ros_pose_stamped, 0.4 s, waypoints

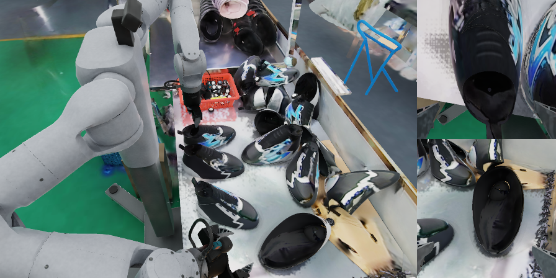R 253 -407 204, 77 29 -58, 35 -94 0, 82. L 191 135 153, -2 -1 -100, 19 -98 1, 83. Camera 141 -603 850, 11 66 -74, 99 -16 0
right_pose: {position: {x: 0.2535, y: -0.4073, z: 0.2044}, orientation: {x: -0.873, y: -0.159, z: -0.453, w: 0.082}}
right_gripper: {position: 0.0818}
left_pose: {position: {x: 0.1913, y: 0.1353, z: 0.1534}, orientation: {x: 0.995, y: 0.097, z: -0.012, w: 0.004}}
left_gripper: {position: 0.0826}

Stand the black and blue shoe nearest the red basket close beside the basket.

left_pose: {position: {x: 0.1889, y: 0.1307, z: 0.1522}, orientation: {x: 0.995, y: 0.099, z: -0.013, w: 0.003}}
